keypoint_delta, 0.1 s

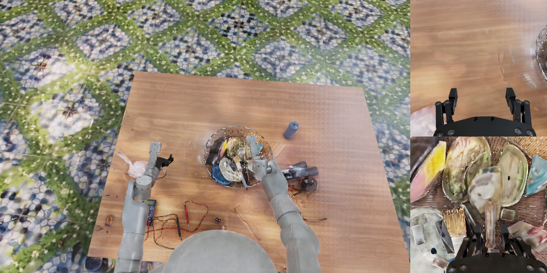R 246 1251 541, -7 86 51, 99 1 12, 28. L -171 1139 519, 16 57 81, 98 0 -20, 69. Camera 1327, 2 88 48, 100 -3 0

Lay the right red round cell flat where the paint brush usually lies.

R501495498495499500504499501
